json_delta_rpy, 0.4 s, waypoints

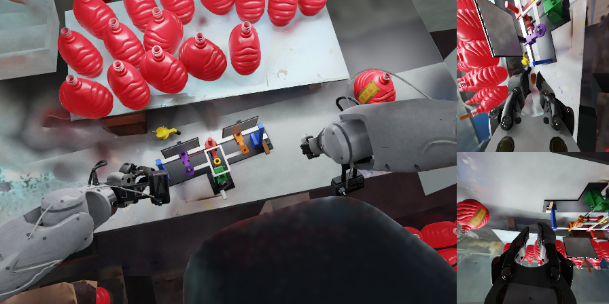R 399 -239 207, 29 2 -96, -11 99 -1, 16. L 431 165 196, 43 -52 -74, -81 15 -57, 10. Camera 163 35 1042, 31 -8 -95, -26 -97 0

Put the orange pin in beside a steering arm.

{"right": {"position": {"x": 0.2, "y": 0.0, "z": 0.1}}, "left": {"position": {"x": -22.3, "y": -51.4, "z": 27.4}, "rotation": {"roll": -18.6, "pitch": 4.5, "yaw": 15.9}, "grip": 0.00}}
